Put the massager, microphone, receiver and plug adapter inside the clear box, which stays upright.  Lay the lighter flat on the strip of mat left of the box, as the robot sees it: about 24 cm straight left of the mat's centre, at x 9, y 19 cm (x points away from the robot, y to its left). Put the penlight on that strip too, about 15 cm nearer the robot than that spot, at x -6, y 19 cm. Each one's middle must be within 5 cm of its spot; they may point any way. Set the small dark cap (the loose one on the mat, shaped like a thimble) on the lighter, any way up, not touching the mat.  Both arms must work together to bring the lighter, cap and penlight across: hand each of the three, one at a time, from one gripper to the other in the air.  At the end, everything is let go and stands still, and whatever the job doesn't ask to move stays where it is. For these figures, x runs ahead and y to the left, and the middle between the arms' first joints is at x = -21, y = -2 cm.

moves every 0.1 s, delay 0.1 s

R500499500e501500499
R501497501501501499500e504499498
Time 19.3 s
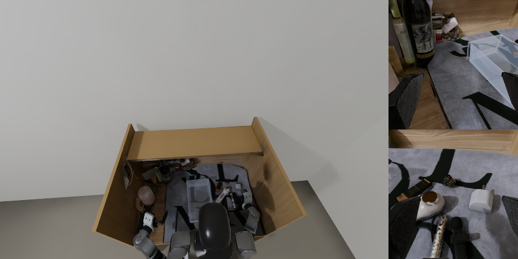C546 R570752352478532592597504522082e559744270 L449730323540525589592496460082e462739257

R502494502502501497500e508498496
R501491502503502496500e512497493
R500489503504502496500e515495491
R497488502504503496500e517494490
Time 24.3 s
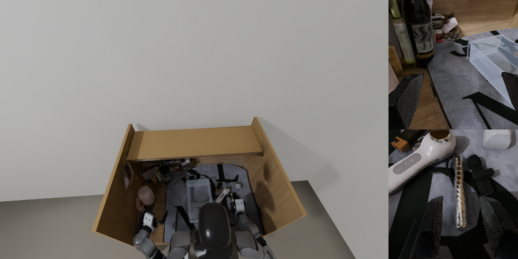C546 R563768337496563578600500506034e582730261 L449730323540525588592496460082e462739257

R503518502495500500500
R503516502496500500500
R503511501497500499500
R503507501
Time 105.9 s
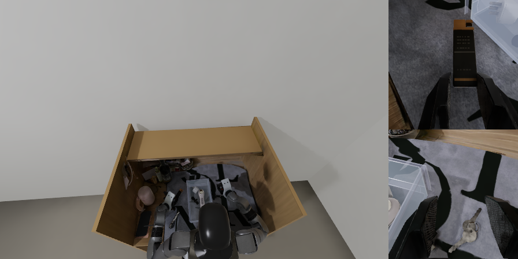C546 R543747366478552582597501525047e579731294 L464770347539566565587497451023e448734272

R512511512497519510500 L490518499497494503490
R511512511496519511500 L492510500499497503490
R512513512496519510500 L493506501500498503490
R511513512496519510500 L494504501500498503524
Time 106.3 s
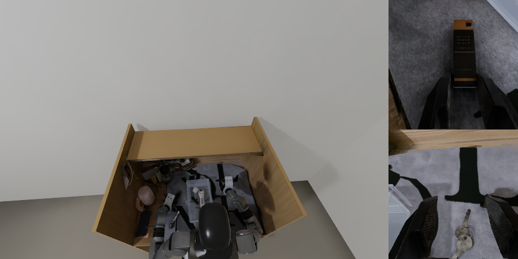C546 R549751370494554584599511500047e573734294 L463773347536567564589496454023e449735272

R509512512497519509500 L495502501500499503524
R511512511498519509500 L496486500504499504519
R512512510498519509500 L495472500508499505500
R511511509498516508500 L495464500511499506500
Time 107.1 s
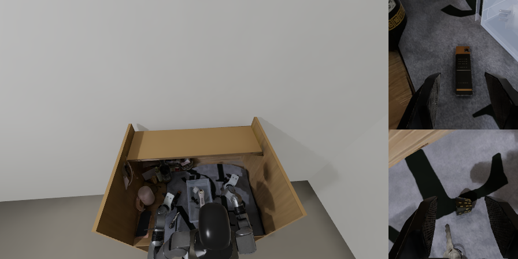C546 R561760376522562575586524455047e564737298 L462761348533560573589506454046e449734268

R492498502502498502500 L496499500500499503500
R489497502502496501500 L496500499
R488497502502496501500 L496500500
R488497502502495501500 L496500500
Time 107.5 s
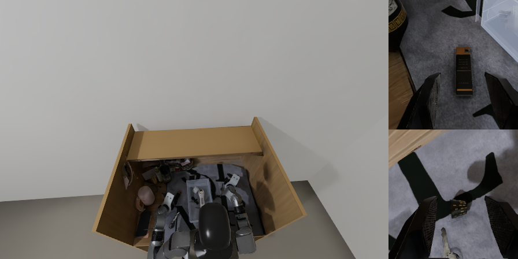C546 R562760376523562575585525453047e564737298 L462761347533560573589506455046e448733268

R488497502502495501500 L496500500
R488497502502495501500 L496501500
R488497501502495501500 L496500500
R488497501502495501500 L496500500
R488496502502495501500 L496500500
R488497502502495501500 L496501500
R488497501502495501500 L496500500
R488497501502495501500 L497501500
R488497501502495501500 L497501499
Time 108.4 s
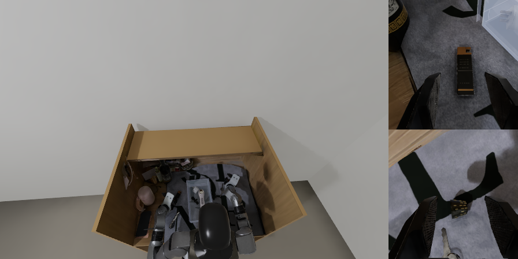C546 R562760376523562575585525453047e564737298 L462761348533560573589507455046e448733268

R488497501502495501500 L497501499
R488497501502495501500 L497501499
R490498501501496501500 L497500500
R494500500 L497500500
R496501499 L498500500
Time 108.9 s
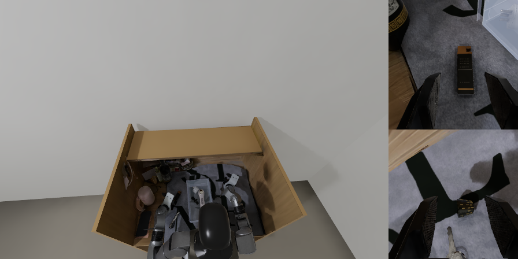C546 R560759376521561577586526456047e564737298 L462761347532561573589507455046e448733268

R497500500 L498500500
R497500500 L498500500
R497501499
R497501500
R497500500
R497501500
R497513502496498501500
R498526504492497501500
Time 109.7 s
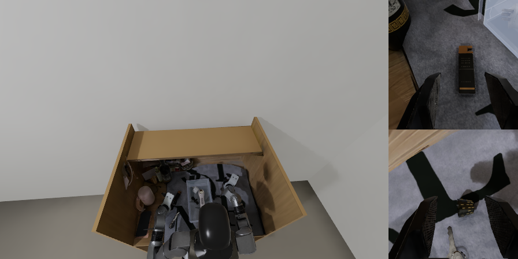C546 R559760377520561576587526457047e563737299 L462761347532561573589507455046e448733268

R498532505491497500500
R498531504491497500500
R499521503494498500500
R499515502496498500500
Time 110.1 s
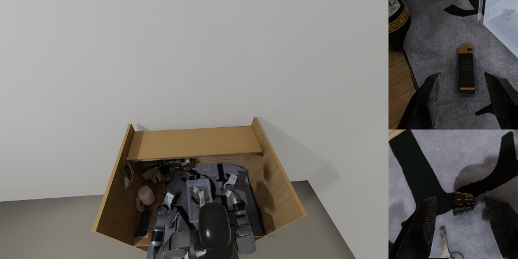C546 R559771378517570570588522457047e563736301 L462761347532561573589507455046e448733268

R498508501
R497504501
R497502501500499500460
R497502501499499500460
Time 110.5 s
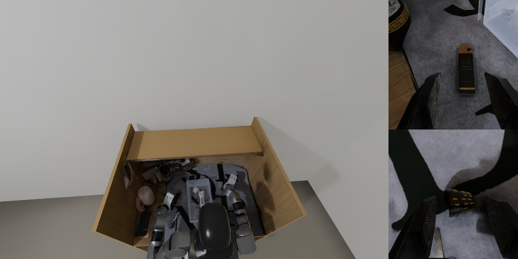C546 R560772378517570569588521457033e563735302 L462761347532561573589507455046e448733268

R497501501499499500468
R497500501500499500478
R496499501500499501478
R496499501500499501478
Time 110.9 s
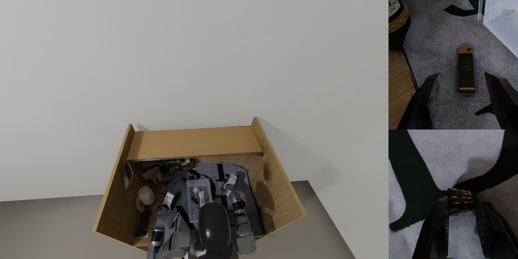C546 R560773378517571569588521457022e563735302 L462761347532561573589507455046e448733268

R496488500503499500490
R496476500507499500490
R497470501509499500490
R498470501509499501490
R497482501505500501490
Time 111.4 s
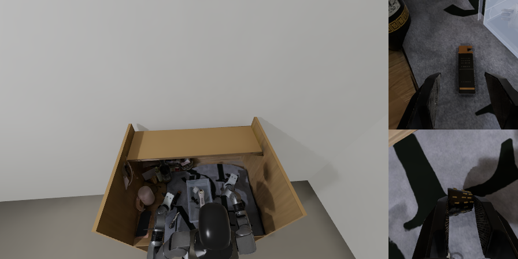C546 R559763378517563575588524460022e564736300 L462761347532561573589507455046e448733268

R498491500
R498498500
R497499500
R498500500
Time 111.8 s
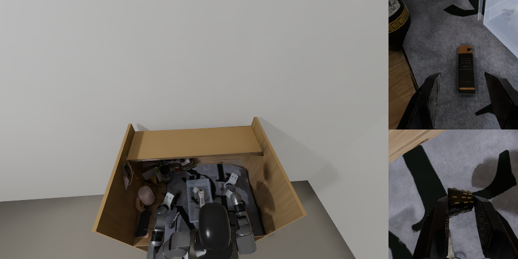C546 R560762378518563576588524459022e564736300 L462761347532561573589507455046e448733268

R497499500
R497500500
R498499500
R497500500
R497500500
R498500500
R497500500
R497500500
R498500500
R498500500
R497500500
R497500500
R497500500
R498500500
R498500500
R498500500
R498500500
R498500500
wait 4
R490498499500495503490 L506494501504504498500
R481497499499490505490 L513488502507509497500
R472496497498485508490 L520481503510514496500
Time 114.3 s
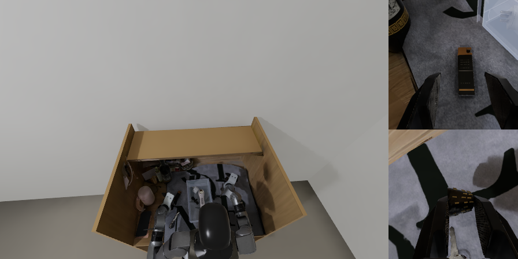C546 R556762378511563577589528464022e564736300 L464759348536557574587508451046e448733268

R468496495497482510490 L522478503512516495500
R467492496498480511490 L524477504513518495505
R469490497498480511490 L526477505513519495505
R472489499497480510490 L528479509512519495500
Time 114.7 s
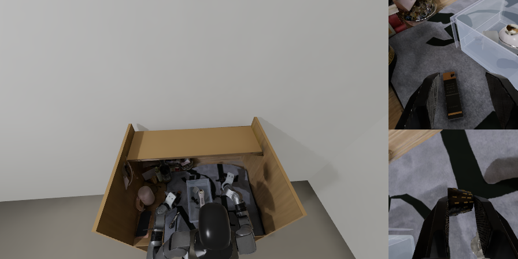C546 R544759377482565574591540487022e566734302 L473750349557542571574513434050e448733270

R475490500495481510490 L529482511512519495500
R478489500495481510490 L530485515511520496500
R479489499494481510490 L531488516510520496500
R480486499494481509490 L533490518509520496500
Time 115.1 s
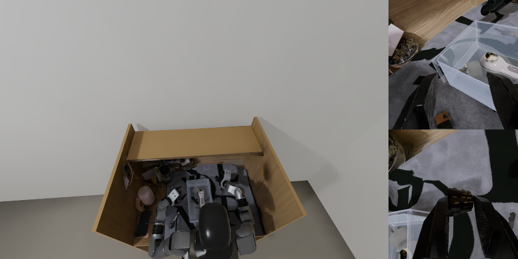C546 R536754378458564564587550506022e568727308 L485743355575529560557520420050e450734281

R479486498492480509490 L535492519508520496500
R480486496492480509490 L536493520508521497500
R481486495492481509490 L537493520508521497500
R483487491492482508490 L537493518508520497500
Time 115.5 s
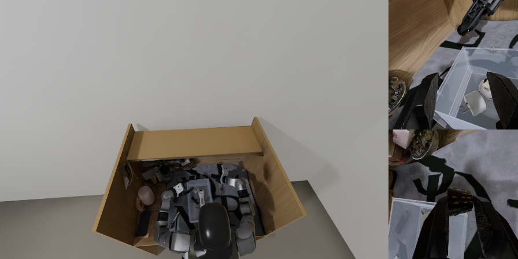C546 R528748378439562549578559522022e567719315 L496739361587520544539527412050e454734294

R484486489493482508490 L537491516508520497500
R484487484494483509490 L534491510507518498500
R485488481495484509490 L530492506507515499500
R487488481497486509490 L523494502505511499500
